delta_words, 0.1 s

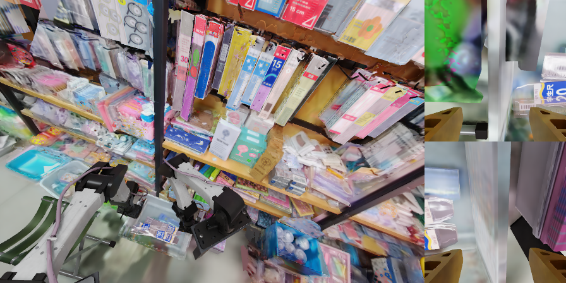R 104 976 261, 20 98 -5, 95 -20 -22, 53. L -234 976 334, -1 99 13, 98 4 -20, 54. Camera 563, 16 69 70, 97 -23 0

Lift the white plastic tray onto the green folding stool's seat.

R right 3 down 15 tipaway 0 close 1 L left 2 down 10 near 10 tipaway 0 close 1
